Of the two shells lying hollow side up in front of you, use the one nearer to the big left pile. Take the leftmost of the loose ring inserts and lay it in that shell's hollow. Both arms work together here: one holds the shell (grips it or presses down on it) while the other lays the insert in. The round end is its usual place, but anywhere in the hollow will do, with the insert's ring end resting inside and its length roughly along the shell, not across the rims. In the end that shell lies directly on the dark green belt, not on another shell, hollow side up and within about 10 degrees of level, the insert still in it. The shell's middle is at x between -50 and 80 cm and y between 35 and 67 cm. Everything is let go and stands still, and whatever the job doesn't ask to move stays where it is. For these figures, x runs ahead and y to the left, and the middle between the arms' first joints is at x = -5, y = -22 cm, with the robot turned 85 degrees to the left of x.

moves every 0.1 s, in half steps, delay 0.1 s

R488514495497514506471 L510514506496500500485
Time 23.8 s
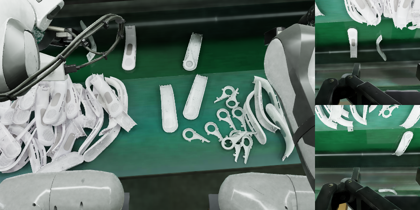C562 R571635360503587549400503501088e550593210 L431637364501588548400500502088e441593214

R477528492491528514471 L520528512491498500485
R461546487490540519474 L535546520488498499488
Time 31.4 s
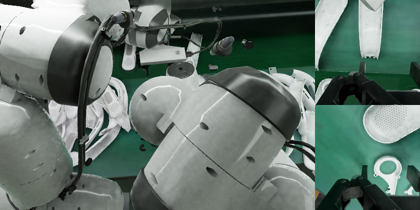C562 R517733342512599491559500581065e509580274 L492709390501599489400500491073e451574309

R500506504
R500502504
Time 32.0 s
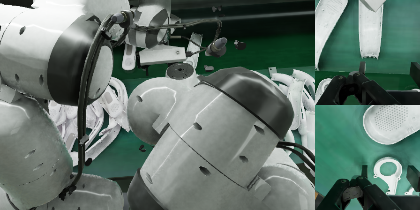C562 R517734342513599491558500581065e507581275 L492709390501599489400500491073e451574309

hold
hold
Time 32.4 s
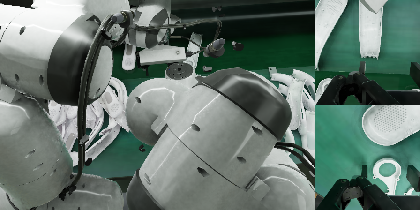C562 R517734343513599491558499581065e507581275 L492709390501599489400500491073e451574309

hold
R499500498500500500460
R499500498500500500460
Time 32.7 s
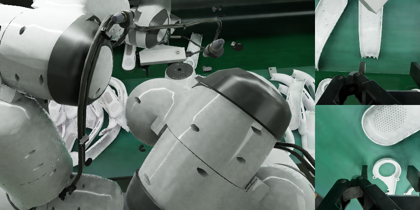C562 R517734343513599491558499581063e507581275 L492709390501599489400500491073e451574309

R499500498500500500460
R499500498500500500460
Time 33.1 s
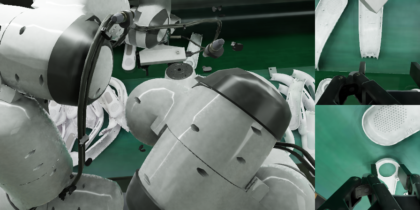C562 R517735343513599491558499581040e507581275 L492709390501599489400500491073e451574309

R500500500500500500460
R500500500500500500460
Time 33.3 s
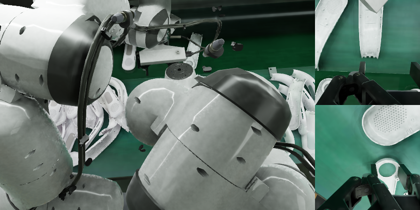C562 R517735343513599491558499581040e507581275 L492709390501599489400500491073e451574309

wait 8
R500484500
R499468498
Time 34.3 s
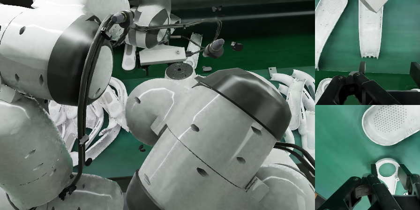C562 R517734343513599491558499581040e507581274 L492709390501599489400500491073e451574309

R499452498502486504490
R499446489503470505490
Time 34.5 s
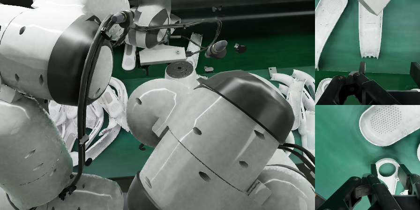C562 R517732345513599493557498582040e508580273 L492709390501599489400500491073e451574309

R498446476502460508490
R499450469500452509490
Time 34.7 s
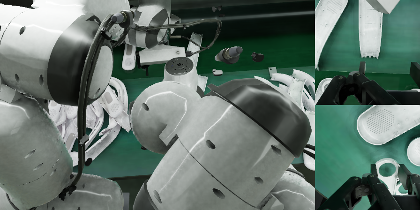C562 R516727346513599497551496586040e511579269 L492709390501599489400500491073e451574309

R501456468502450508490e561474436 L514510475
R504462469503450505490e548486429 L528522451
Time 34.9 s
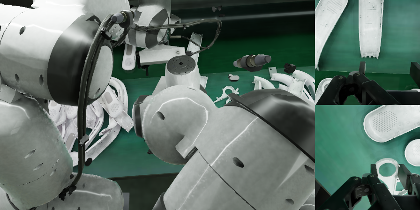C562 R516723346511599500541496591040e515576264 L492709390501599489400500491073e451574309

R508474473502462504490 L531522447
R511470478505460502490 L538536439
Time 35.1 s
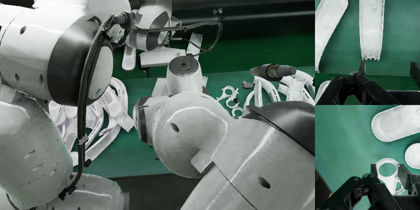C562 R514720345508600502530495595040e519575260 L493711388501599489400500492073e451574308

R513464482507458501490 L537544437
R514472483504468500490 L526534452
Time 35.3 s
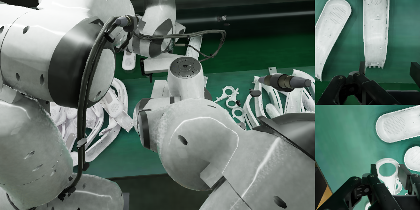C562 R514717344507600505520494598040e521575256 L495713384501599489400500492073e452574308

R514468479506464499490 L520542462
R515466476505462497490e517522409 L515546474
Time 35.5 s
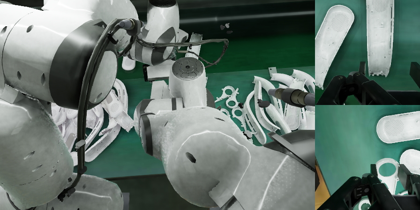C562 R513715344505600508511491599040e522575252 L497716380501599489400500492073e453574308

R516472475504470498490e514522420 L513540482500500500500
R516470475504468495490 L510542485
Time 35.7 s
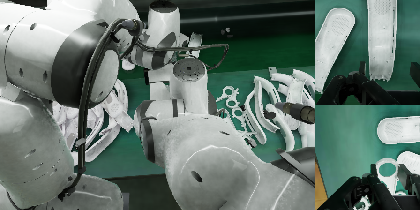C562 R513712344504599511502489599040e524576247 L498719379501599489400500492073e453575309

R516470475504468495490 L510540490
R515472474504468495490 L509536491
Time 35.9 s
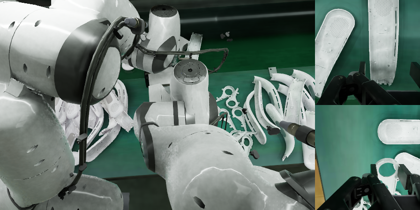C562 R513710344504599513494487599040e525577242 L498722378501599489400501493073e454576311

R515476474503470496490 L507532492
R515480474503472496490 L506528494
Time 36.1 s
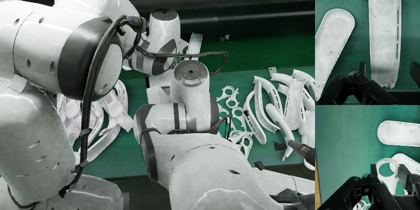C562 R512707344503599516486484598040e526579238 L499724378501599489400501493073e454577313

R517484473503474496490e522528436 L504524495
R517486473501476497490e520528439 L504522495
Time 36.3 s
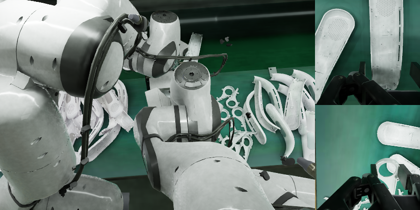C562 R512705343502598518478482596040e528580234 L499726378502599489400501493073e455578314

R518488474504468495490 L503520496
R517488477506460494490 L503520496
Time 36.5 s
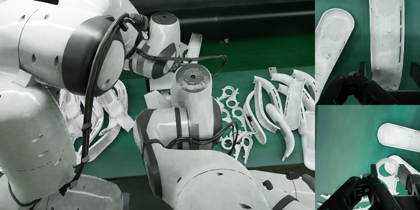C562 R512704343502598520472481594040e529581230 L499727378502599489400501493073e455578315

R517494477504470495490 L504516498
R518500479501482497490 L504510498
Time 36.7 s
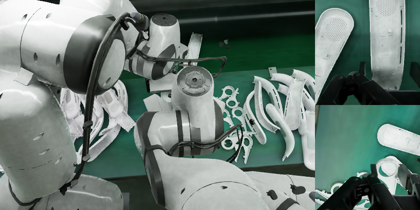C562 R511702342501597523463479590040e531583227 L499729378502599489400501493073e455579316

R520506482498492496490 L505506497
R519508485 L505504497
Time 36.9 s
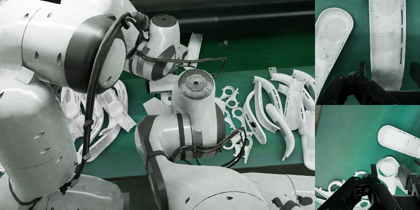C562 R511701342500597524459478589040e532584225 L499729377502599489400501493073e455579316

R519510485 L504502498
R519510485 L504502498
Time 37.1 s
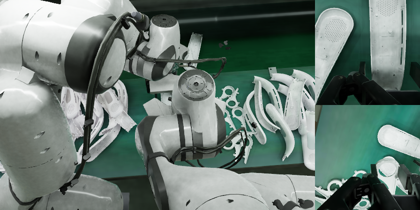C562 R511701342500597524458478588040e532584225 L499729377502599489400501493073e455579316

R516508487 L504502498
R510506490
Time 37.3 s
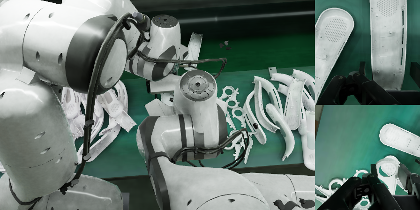C562 R513702341501597524458479588040e533584225 L499729377501599489400500493073e455579316

R505504493
R502502495
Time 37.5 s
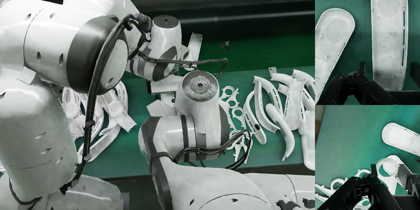C562 R514702340501597523458479588040e533584224 L499729377501599489400500492073e456579316

hold
hold
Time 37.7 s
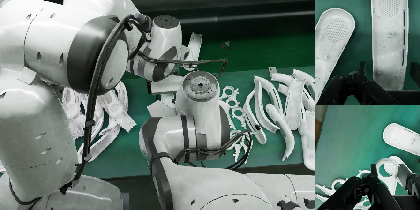C562 R514703340501597523457480588040e533584224 L499729377501599489400500492073e456579316

hold
hold
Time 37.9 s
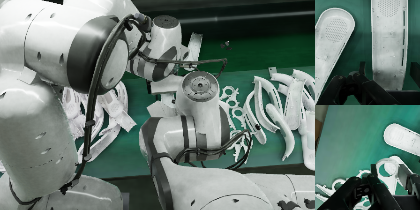C562 R514703340501597522457480588040e533584224 L499729377501599489400500492073e456579316

R501498502501486497490 L501500502500500500460
R499498503499472494490 L501500502500500500460
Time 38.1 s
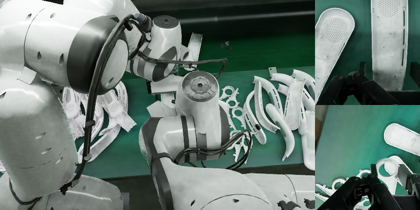C562 R514703340501597522456480588040e534584224 L499730377501599489400500492071e456579316

R498498501500458491490 L501500502500500500460
R498502501500454491490 L501500502500500500460
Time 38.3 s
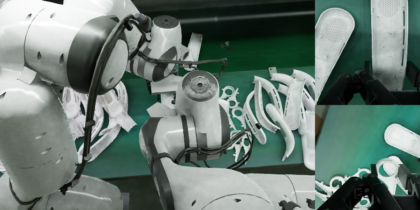C562 R514702340501597522450481584040e534584224 L499730377501599489400500492055e456579316

R497504499500450491490 L501500502500500500460
R499506498499450489490 L500502500500500500460
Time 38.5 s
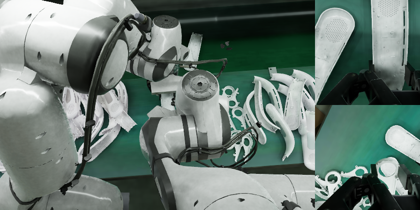C562 R514702340501597523442482580040e535583224 L499729377501599489400500492047e456579316

R489500501499450489490 L500502500500500500460
R479492502499450489490 L500502500500500500460
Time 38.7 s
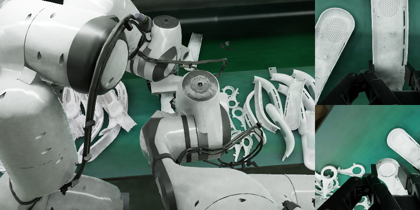C562 R514702340501597522430485569040e535583224 L499729377501599489400500492047e456579316

R458484511499448489490 L501484502
R438476520500448491490 L500468504
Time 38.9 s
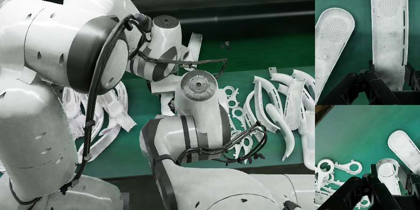C562 R513701340502597523421488560040e536583224 L499729377501599489400500492047e456579316

R431478541498448492490e472470558 L499444510491500500490
R433484557496452493490e463460583 L497428511484500500490
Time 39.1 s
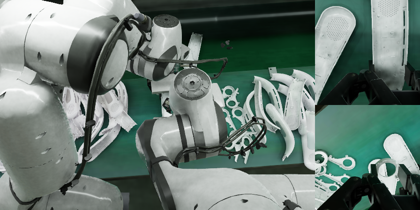C562 R510699341502597524413490548040e536583225 L500729378501599490400500492047e456579316

R450494554494464494490 L497430506482500501490
R461506559493470495490 L497432506480500497490
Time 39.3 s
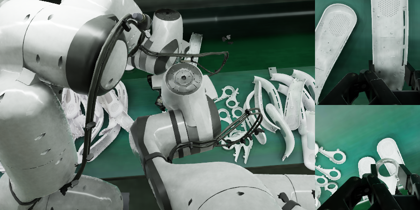C562 R506696344502597525408492538040e535581227 L499725380500599487400499491047e455579316

R470512559494474497490 L497442504482502496490
R472516558496476497490 L498450501481502494490
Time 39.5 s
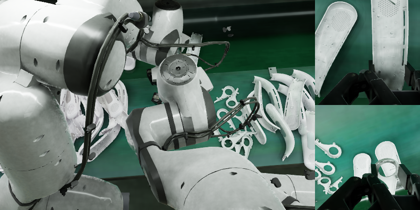C562 R504696347502597523405495531040e532579232 L499721382499599484400498491047e455578315

R472516554500480500490 L500456500481502494490
R474514548500482500490 L503462496483502493490
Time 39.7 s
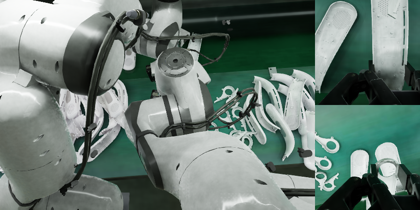C562 R504696350503598522403497526040e531577237 L498719383499598481400497490047e454578315

R477512537501486502490 L506470494486504494490
R478510535501484502490 L508476494486504494490
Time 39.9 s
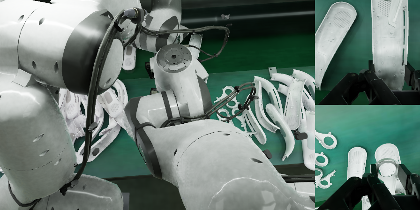C562 R503697352503598522403498523040e530576240 L498717384499598479401497490047e454578315

R480508534503482501490 L508478494483504493490
R480508535502478499490e489486551 L508480494480502493490
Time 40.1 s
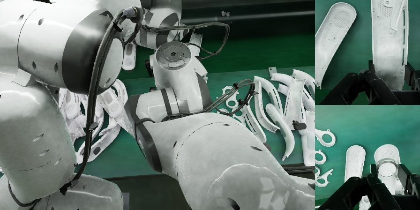C562 R503697354502598521402498518040e530575243 L498715385499597477400497491047e454578315

R481510537502478499490 L508480498479502491490
R483510536502480499490 L508482498480502493490
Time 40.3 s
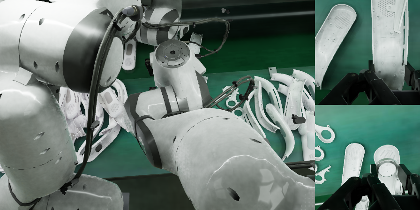C562 R503698354502598521401499515040e530574245 L498715385499597475401496491047e454579316

R482508530503486501490 L509486495485504492490
R482506526504492503490 L510488493488504491490
